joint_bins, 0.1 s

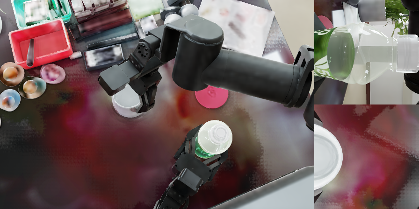R joints -37 -19 61 -88 17 30 70, 375 47 58, -17 46 -87, 94 34 0, 89. L joints 28 15 -38 -99 -12 -15 -10, 205 -111 81, 57 -81 -17, -82 -57 0, 62. Camera 160 47 874, 20 -7 -98, -35 -94 0

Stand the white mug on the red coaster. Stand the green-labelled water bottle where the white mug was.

128 127 127 124 128 131 130 116 128 128 128 128 128 128 128 52
